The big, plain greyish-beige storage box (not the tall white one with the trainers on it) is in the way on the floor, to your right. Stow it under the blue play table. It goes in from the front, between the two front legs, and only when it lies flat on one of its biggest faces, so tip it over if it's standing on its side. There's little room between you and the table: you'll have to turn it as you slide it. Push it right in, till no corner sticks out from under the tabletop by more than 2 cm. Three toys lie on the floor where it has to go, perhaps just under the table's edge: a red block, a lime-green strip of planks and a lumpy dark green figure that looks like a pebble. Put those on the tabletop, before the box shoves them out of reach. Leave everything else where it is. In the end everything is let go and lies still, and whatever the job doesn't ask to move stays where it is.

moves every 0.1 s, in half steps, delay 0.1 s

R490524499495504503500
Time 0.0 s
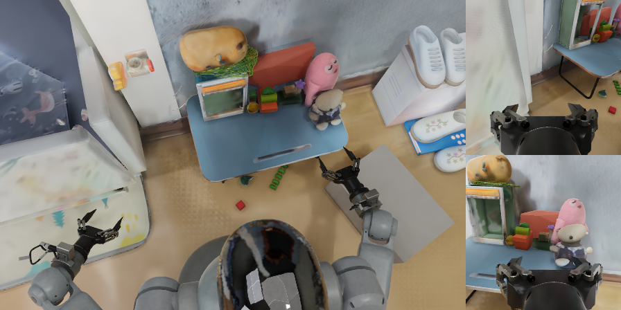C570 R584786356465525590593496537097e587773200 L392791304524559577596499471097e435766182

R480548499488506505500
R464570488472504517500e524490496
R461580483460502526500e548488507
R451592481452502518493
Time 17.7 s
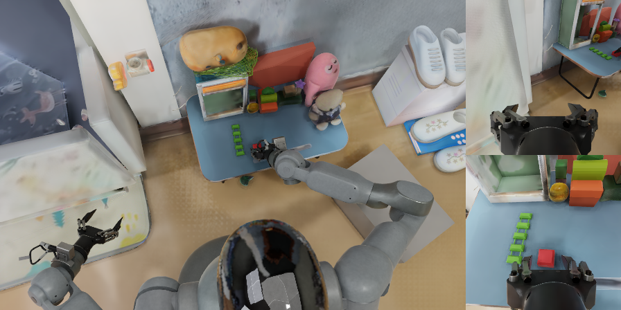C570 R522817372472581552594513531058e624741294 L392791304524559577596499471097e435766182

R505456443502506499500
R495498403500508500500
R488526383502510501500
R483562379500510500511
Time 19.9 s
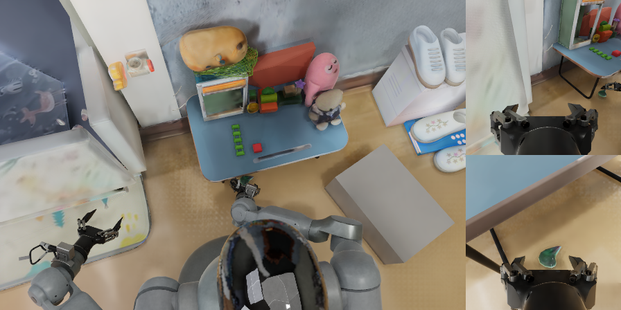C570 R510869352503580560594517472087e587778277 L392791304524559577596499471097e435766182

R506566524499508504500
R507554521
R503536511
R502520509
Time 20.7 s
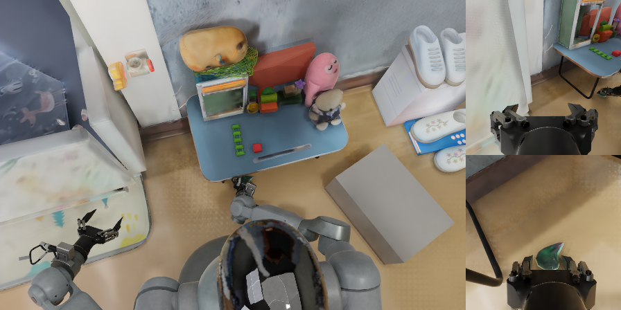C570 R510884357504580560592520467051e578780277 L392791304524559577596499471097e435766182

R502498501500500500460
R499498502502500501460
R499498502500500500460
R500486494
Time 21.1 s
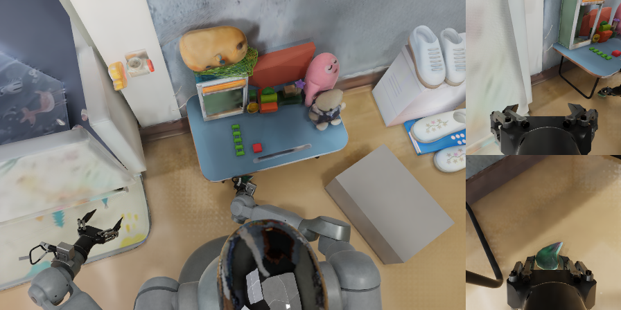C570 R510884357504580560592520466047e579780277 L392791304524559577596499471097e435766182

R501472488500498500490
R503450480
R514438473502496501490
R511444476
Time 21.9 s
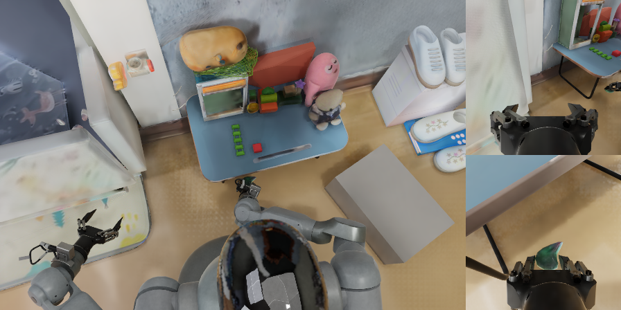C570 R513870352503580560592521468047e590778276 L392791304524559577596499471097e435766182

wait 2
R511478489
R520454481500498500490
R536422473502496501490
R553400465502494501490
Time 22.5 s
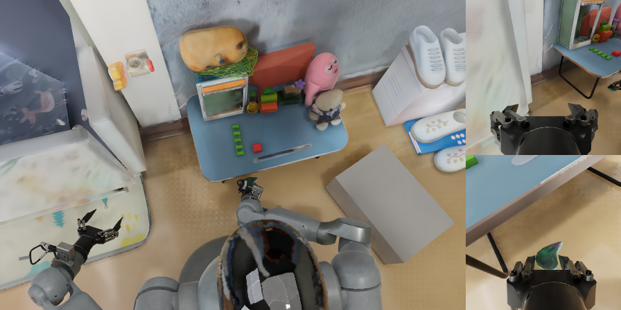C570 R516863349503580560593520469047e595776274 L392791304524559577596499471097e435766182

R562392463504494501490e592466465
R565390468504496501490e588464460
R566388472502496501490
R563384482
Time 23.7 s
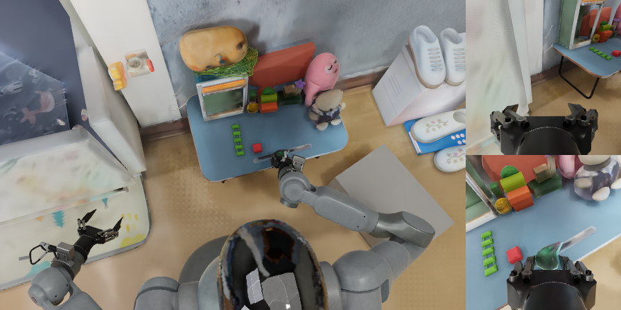C570 R543810364497577563596521480046e625755276 L392791304524559577596499471097e435766182

R514536601
R511552573e467522514
R505546535498500499490e479520501
R503530511
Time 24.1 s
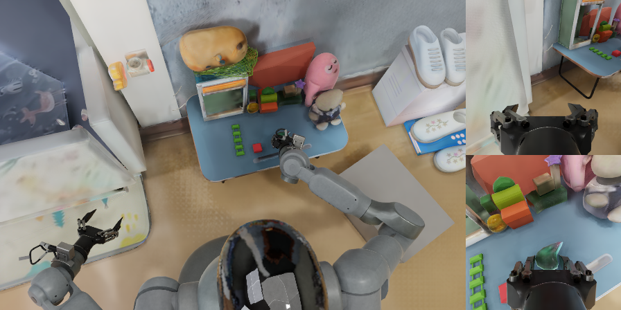C570 R545817383497577564596521479046e620757281 L392791304524559577596499471097e435766182

R501512502500500500526
R502504501500500500526
R500502500500500500522
R500502500500500500507
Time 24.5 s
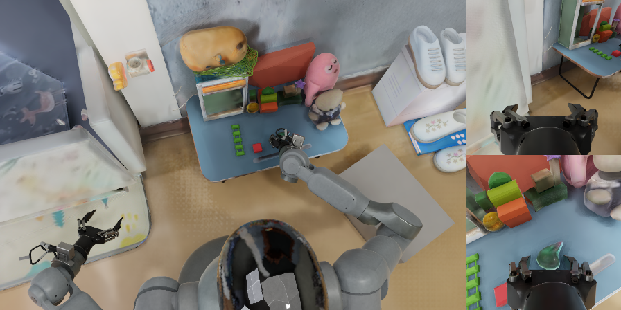C570 R545819383497577564596521480068e619758281 L392791304524559577596499471097e435766182

hold
hold
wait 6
R500474492
R501448482
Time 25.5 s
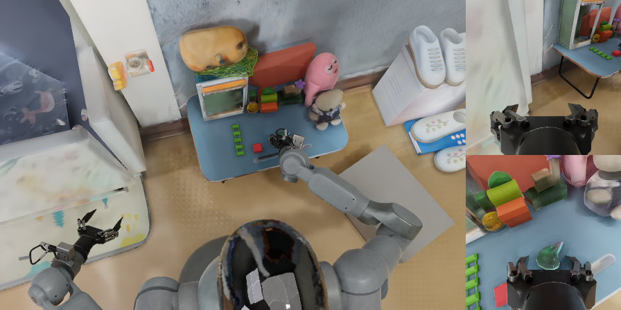C570 R546819383497577563596520479071e620757281 L392791304524559577596499471097e435766182

R524442482502484492500
R550452483502470486500
R598476481502462478500
R625490484505454472500
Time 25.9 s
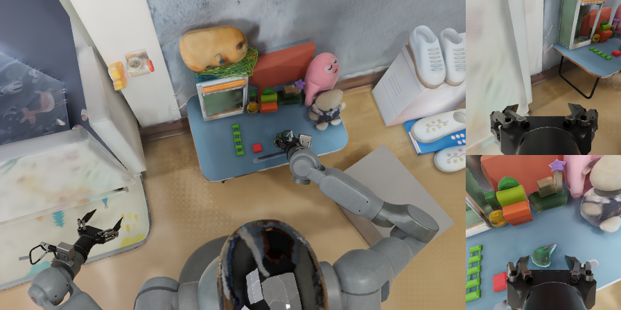C570 R549811379494578563598516490071e627751279 L392791304524559577596499471097e435766182

R646506482505452468500
R646514480502454469500
R648518482500456469500
R647522484498456468500
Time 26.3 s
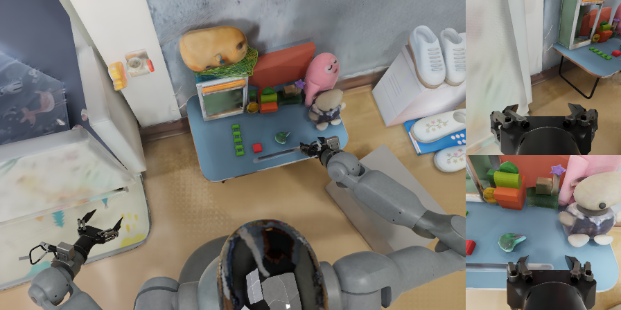C570 R575811375483577561594495532071e645727266 L392791304524559577596499471097e435766182

R636522487496456468506
R629520491494456467506
R604518497490458468509
R593518500488460468506
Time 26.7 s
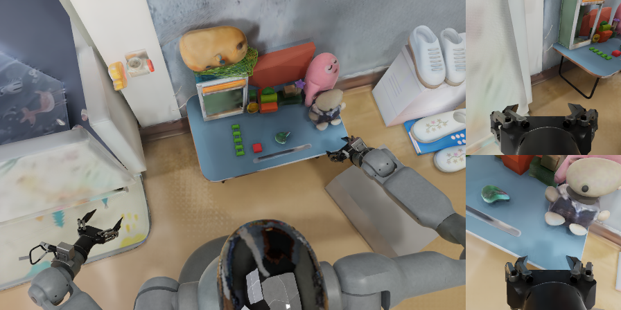C570 R600816372481583552573477564077e650714261 L392791304524559577596499471097e435766182

R578518504486460469509
R573520505484460469507
R576520508488460470509
R585524507488458470506
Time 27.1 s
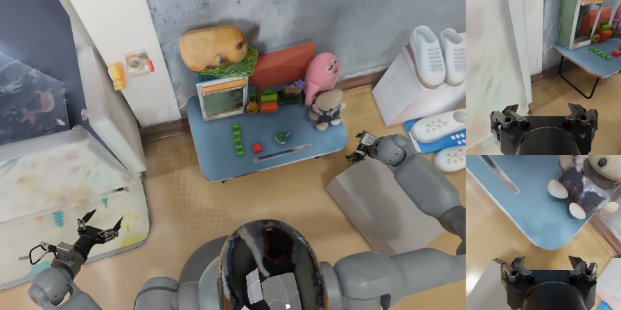C570 R617820372488592537542471586087e649715264 L392791304524559577596499471097e435766182

R598528504488458470508
R602526505487458472505
R611530503485458471500
R614532506488458470500
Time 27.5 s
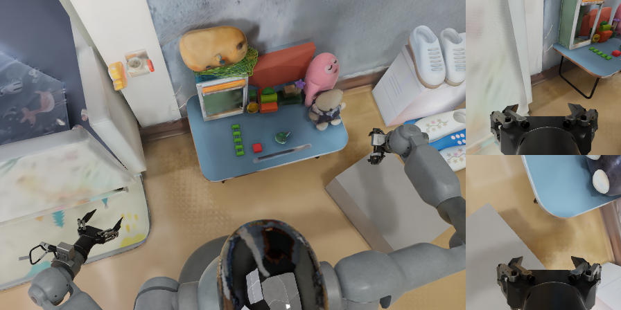C570 R637826372499597526504474597095e647717270 L392791304524559577596499471097e435766182

R614534506486458469500
R611536503483458471500e475534537
R604534505485460471500e476536535
R596534505486460474500
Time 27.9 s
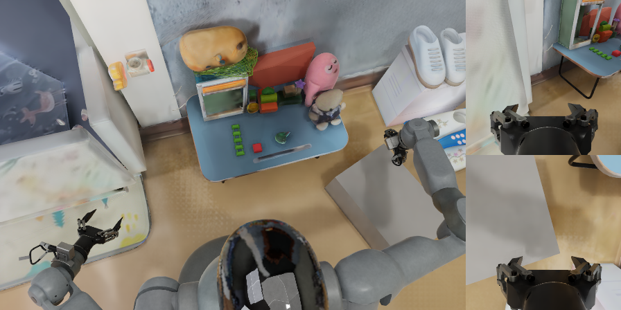C570 R662832373515597517466489594095e643722277 L392791304524559577596499471097e435766182

R570526502491466481500
R550518499493476486500
R525508500498488493500
R503502503
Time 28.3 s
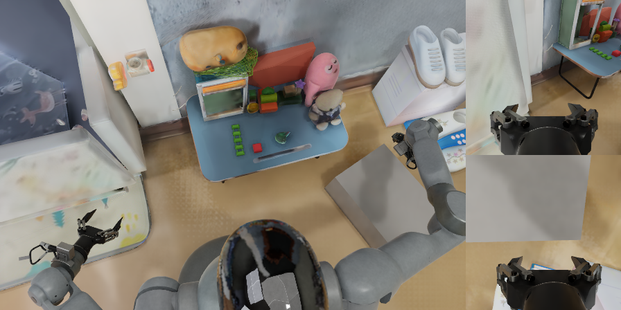C570 R675837373525596515446501584095e640725281 L392791304524559577596499471097e435766182

R497498503
R497498503
R497498503
R497498503
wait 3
R502500494
R507500489
R512518485
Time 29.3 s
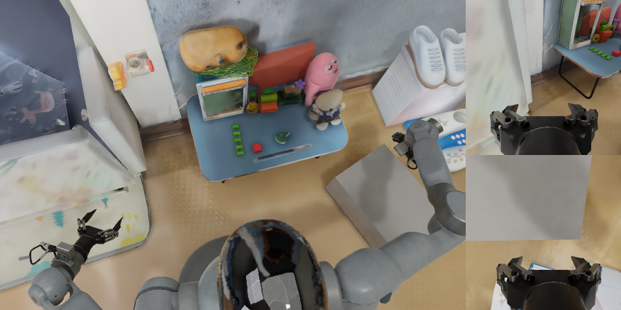C570 R675837373524596516445500584095e640725281 L392791304524559577596499471097e435766182

R510536486
R505554489
R500564494
R487552486496498499500
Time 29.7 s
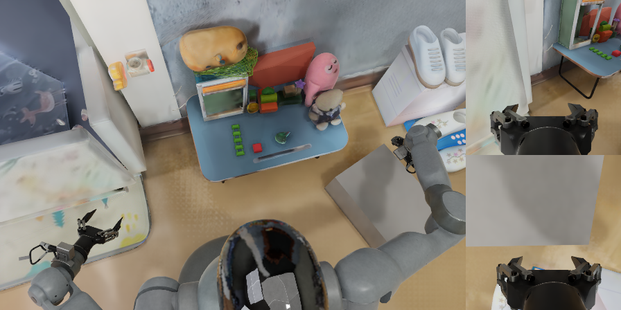C570 R676844372524596516445500584095e639727282 L392791304524559577596499471097e435766182

R479534480
R465514478498494499500
R448508469498490501500
R426510459497486503500
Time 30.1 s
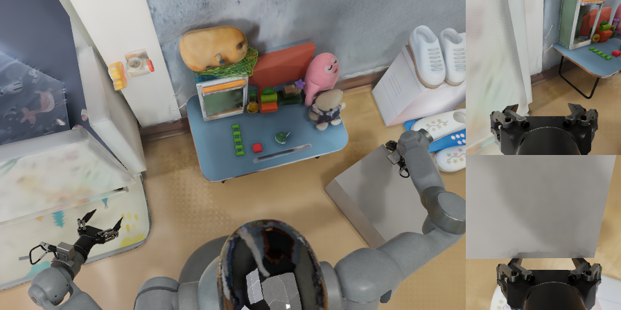C570 R673849370525595516444501583096e638729282 L392791304524559577596499471097e435766182

R417510455496484505500
R412510449495482505500
R413510447495482505500
R411510447495480505500
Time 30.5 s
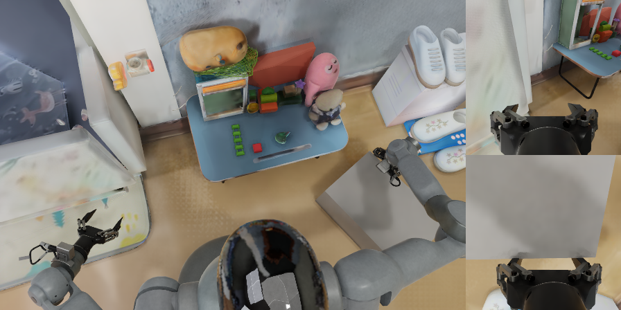C570 R658849362521596518435500576096e643724274 L392791304524559577596499471097e435766182

R413508445495480503500
R416508442495480503500
R419510439495480505500e510494472
R427510439493482504500e509496474
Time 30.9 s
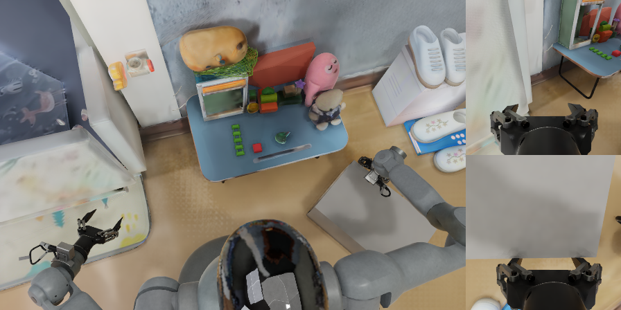C570 R644849355518596519427500568096e646721270 L392791304524559577596499471097e435766182

R432506444495484503500
R442504453497486503500
R450506453495488503500
R465508461496492501500
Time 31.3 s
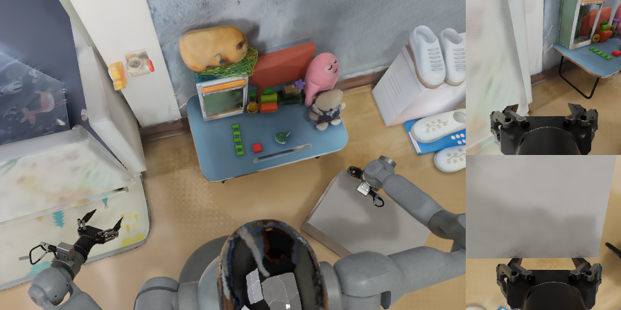C570 R631849346514597519419500559096e648720265 L392791304524559577596499471097e435766182

R474508466496494501500
R486508475
R493508481
R504510495
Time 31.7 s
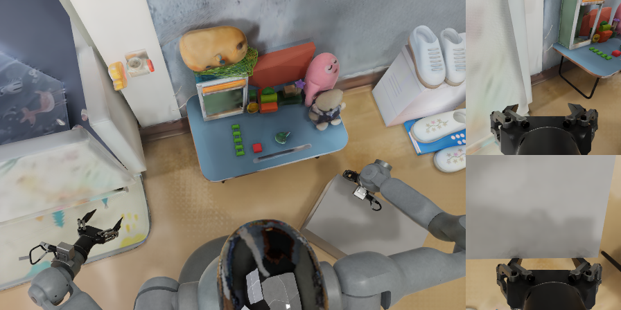C570 R627849342513597519417500556096e648719264 L392791304524559577596499471097e435766182

R511508507
R509508505
R506504502
hold
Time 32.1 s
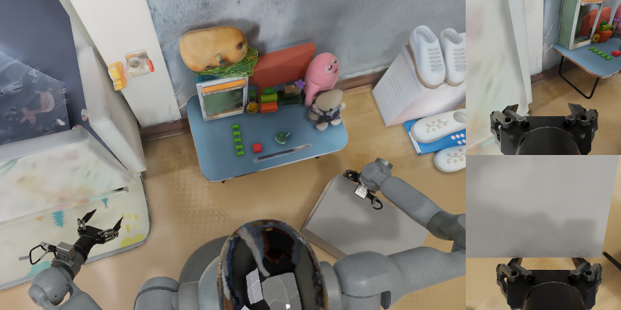C570 R628850343513598517417501556096e648719265 L392791304524559577596499471097e435766182

hold
R505480504
R508458508500504500500
R532438498500522506500
R553430481497536510500
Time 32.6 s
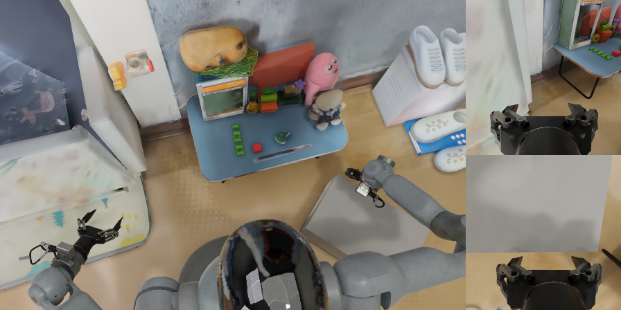C570 R628845343512598516419500559096e649716263 L392791304524559577596499471097e435766182

R581440454497544510500
R584454436499548512500
R584472411497550512500
R578482405497550512500
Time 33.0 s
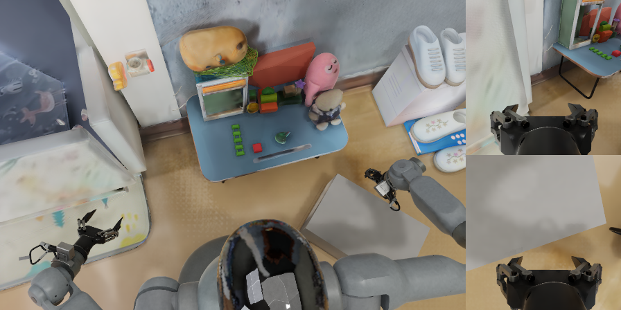C570 R641835332505599511443494582096e652704254 L392791304524559577596499471097e435766182

R572492395497548512500
R570496395497550512500
R566500394495550511500
R566500402495550509500
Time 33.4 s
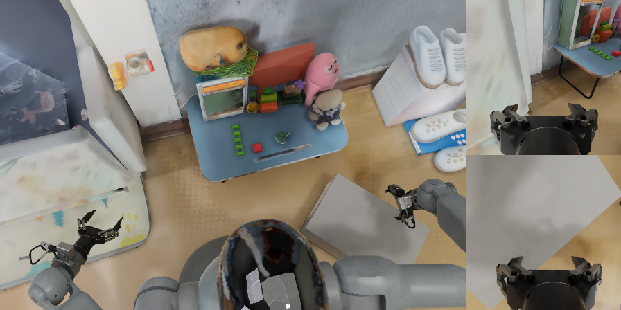C570 R652834313497599510477490597096e652690246 L392791304524559577596499471097e435766182

R566502402495550511500e491450495
R568502400495548511500e491456504
R573500400495548511500
R572502395494548513500
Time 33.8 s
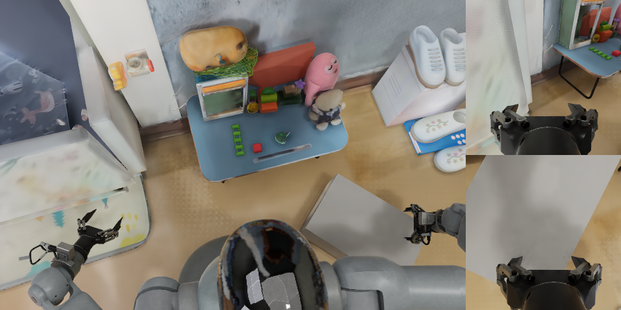C570 R663834294489599510515492599096e651682245 L392791304524559577596499471097e435766182

R573508391491548512500
R571512397493548511500
R553514421494536509500
R540516438494526507500
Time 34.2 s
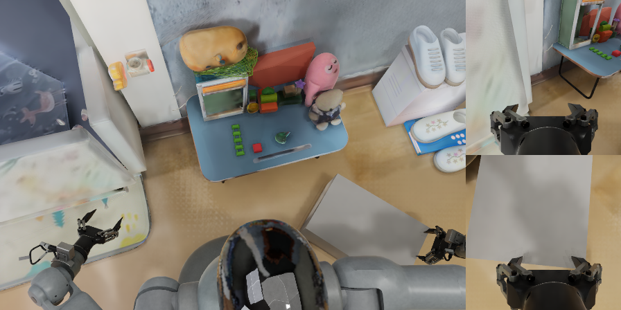C570 R674836276482598512548498588096e650681246 L392791304524559577596499471097e435766182

R519510474497514503500
R509506484
hold
hold
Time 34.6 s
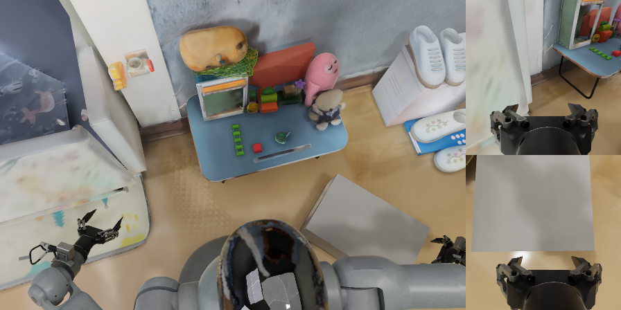C570 R678837270481598512556501583096e651684247 L392791304524559577596499471097e435766182

hold
R502518501
R502538501
R498558499
R498568501500498500500
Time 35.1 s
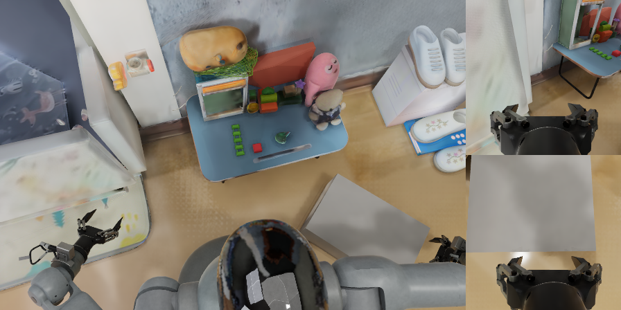C570 R678842271482598512556501583096e652688248 L392791304524559577596499471097e435766182

R487556511
R479540517
R474520536501494502500
R461508558505490505500
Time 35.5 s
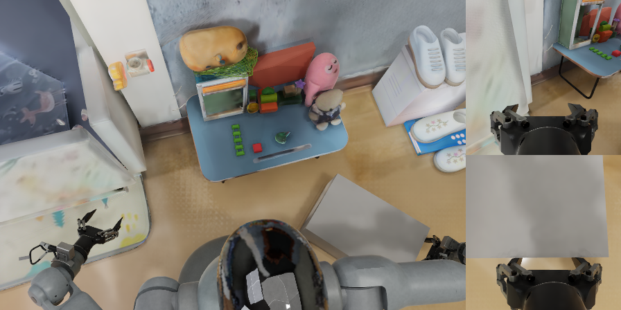C570 R677852272482598510555501584096e652696251 L392791304524559577596499471097e435766182

R444504582508488510500
R435504588509486513500
R434504592509486511500
R435502588508486510500
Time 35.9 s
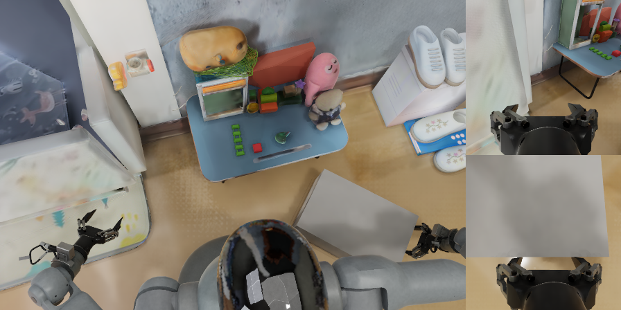C570 R668853285476597511548501588096e652699252 L392791304524559577596499471097e435766182

R433502587507486512500
R430502589509486513500
R433502587507484512500
R431502585507484512500
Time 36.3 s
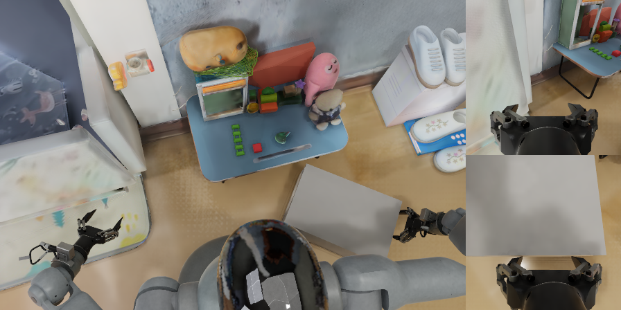C570 R657853300469594511538502592096e652704254 L392791304524559577596499471097e435766182

R427502586507486512500
R424500581507484512500
R425500579507484512500
R425500577505484512500
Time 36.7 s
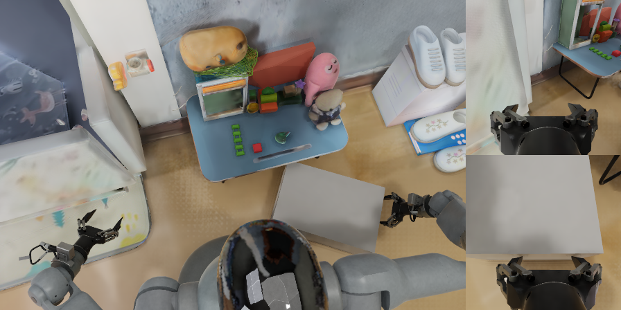C570 R645854315461592510528501596096e651712258 L392791304524559577596499471097e435766182

R422502574505484512500e486552521
R418500573505486514500e484556521
R414500572505486514500
R412500571507486514500
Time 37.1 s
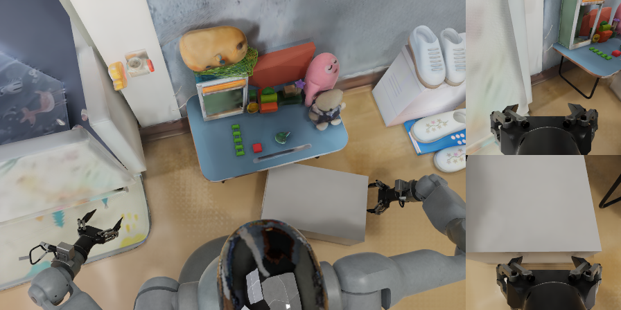C570 R632854327454589506518502598096e648721263 L392791304524559577596499471097e435766182

R410500565505486514500
R411500559503484511500
R408500556503484513500
R405500553503486513500
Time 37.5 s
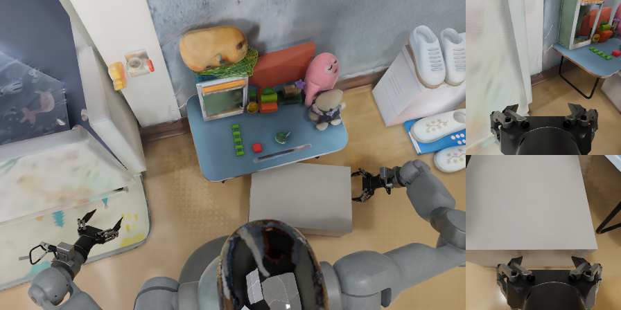C570 R616855339447585503507501600096e643729271 L392791304524559577596499471097e435766182

R411500546503486513500
R414498541503486513500
R426500536502490509500
R434500528502490509500
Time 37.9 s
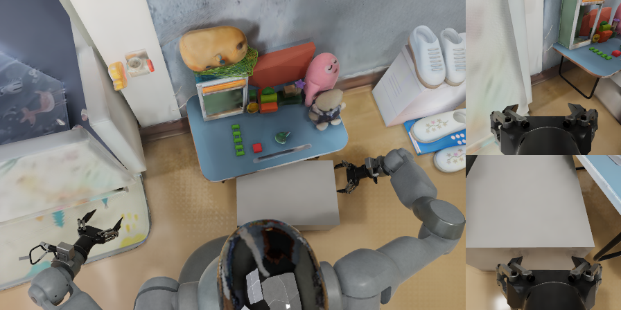C570 R601855347441581498498501600096e637736278 L392791304524559577596499471097e435766182

R451498520500492506500e477526515
R463498515501496504500e483522508
R475496510
R486498505
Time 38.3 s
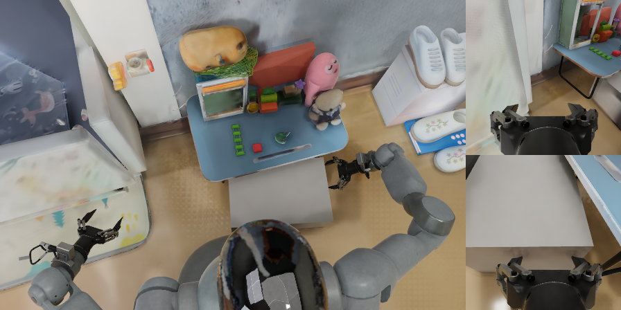C570 R593855350439579496494501600096e633740281 L392791304524559577596499471097e435766182

R503498503
R517498505
R515500504
R509500505
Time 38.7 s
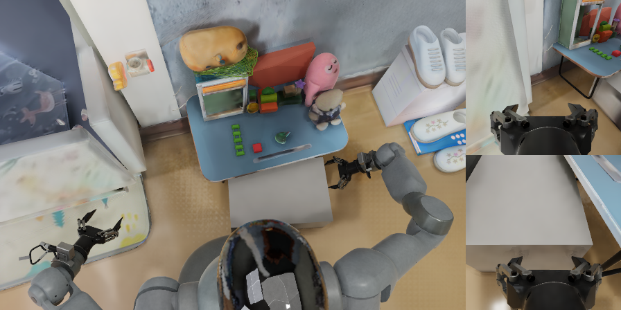C570 R595855350438578496493500600096e633740282 L392791304524559577596499471097e435766182

hold
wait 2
R506476500499502502500
R511454499498504501500
R526432474489524501500
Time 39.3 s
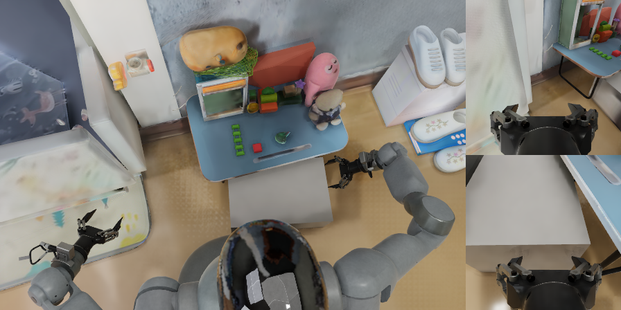C570 R595852350437578496495501600096e635738280 L392791304524559577596499471097e435766182

R531418448482542505500
R534426420479546507500
R523432417480548505500
R496446410476548504500
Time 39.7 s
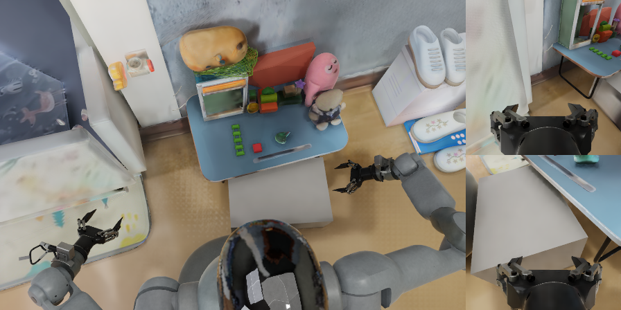C570 R599839343434575505521512597096e645726267 L392791304524559577596499471097e435766182

R475454410476548504500
R446470409474546503500
R428480408473546501500
R404488412473546501500
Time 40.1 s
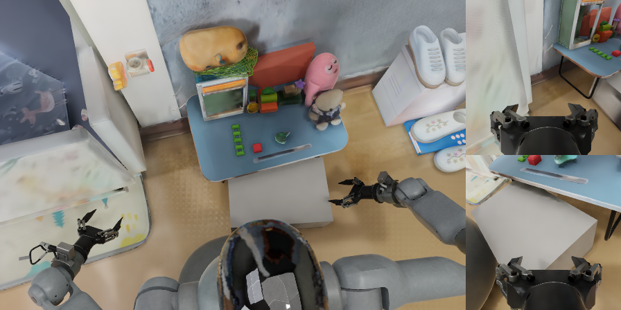C570 R593829326437575520559529575096e652704254 L392791304524559577596499471097e435766182

R394494411473544501500
R400498419467540499500
R413500424461536500500
R419502432463538500500
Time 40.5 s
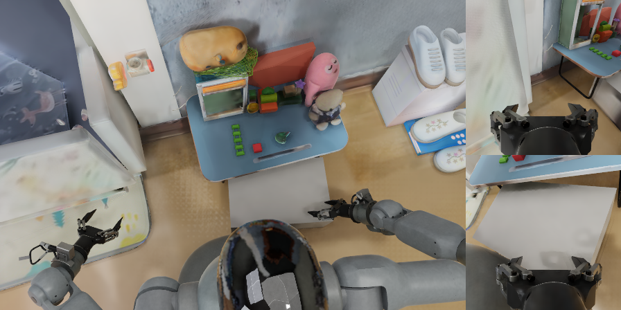C570 R575829311446581523580542542096e652697251 L392791304524559577596499471097e435766182

R419508430465540501500
R433510434473530501500
R451510445483522502500
R475506470491512502500
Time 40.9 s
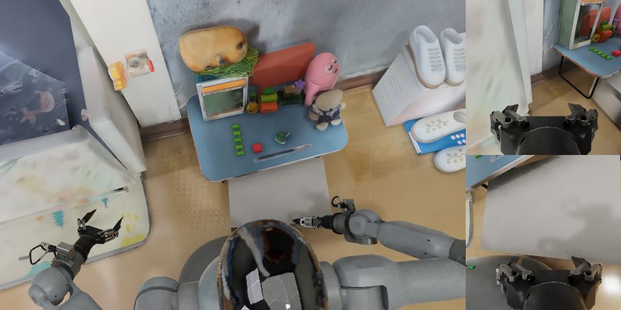C570 R562831300452586519588547510096e652701252 L392791304524559577596499471097e435766182

R488502484
hold
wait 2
R501518498
R499536498
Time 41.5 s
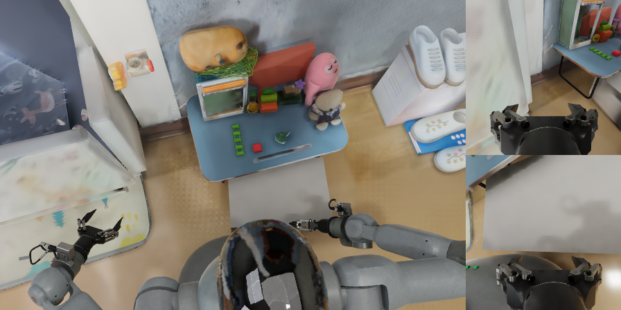C570 R560832298452586518588548506096e652703253 L392791304524559577596499471097e435766182

R501558498
R501572498
R500574500
R500572500
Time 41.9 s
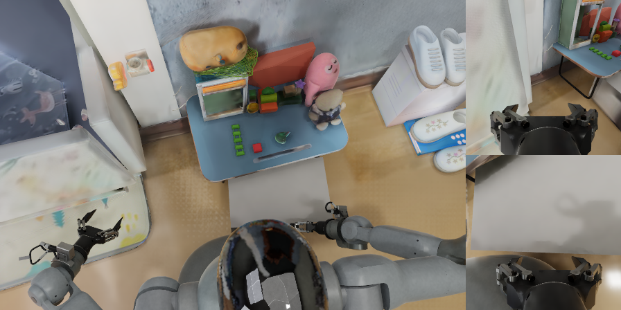C570 R560843297452586518588548506096e651712255 L392791304524559577596499471097e435766182

R499564504
R500558506
R502536523505500497500
R505516536510502494500
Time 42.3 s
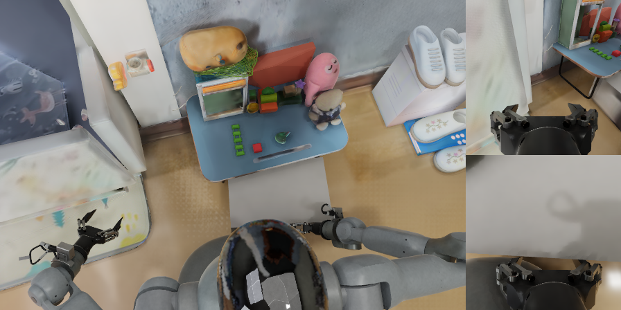C570 R560855298452586518588547506096e649722257 L392791304524559577596499471097e435766182

R505504549514502493500
R507500564519504493500
R507496572521504491500e495520495
R507496574521504491500e493522494
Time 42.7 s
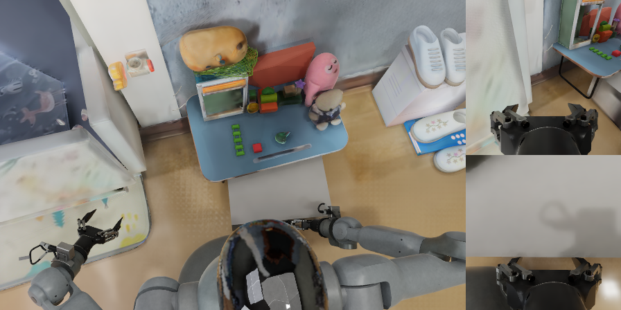C570 R561857305457587526590542509096e648725258 L392791304524559577596499471097e435766182

R505494580521504493500
R504494584523502492500
R504494590526502488500
R503494596528502489500
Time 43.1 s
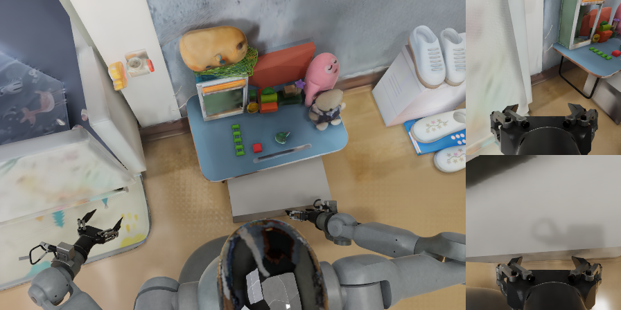C570 R562858318463585537593534513096e646730258 L392791304524559577596499471097e435766182

R500492599528502489500
R500492599526502488500
R494488598525500490500
R492486597526498488500e476544506
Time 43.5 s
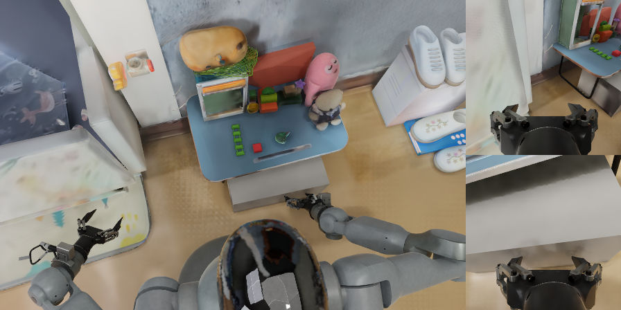C570 R562858334471580552596523518097e642737260 L392791304524559577596499471097e435766182

R492486597526498488500e473546507
R488488596523498490500
R487488592522498489500
R486486591520498489500
